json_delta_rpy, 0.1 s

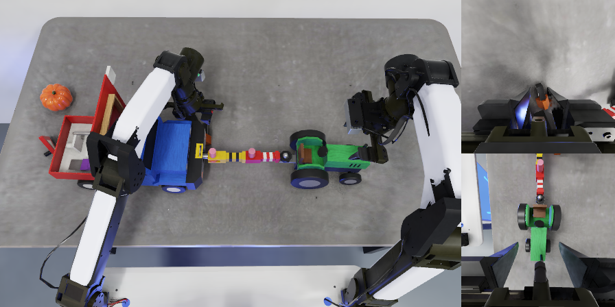R 333 -289 170, 1 27 -96, 100 -5 0, 80. L 467 64 30, -4 -26 -96, -24 -94 26, 34. Camera 9 -5 835, 41 -1 -91, -1 -100 1

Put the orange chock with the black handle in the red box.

{"left": {"position": {"x": -0.6, "y": -2.1, "z": -6.1}, "rotation": {"roll": 0.2, "pitch": 0.4, "yaw": 0.1}}}
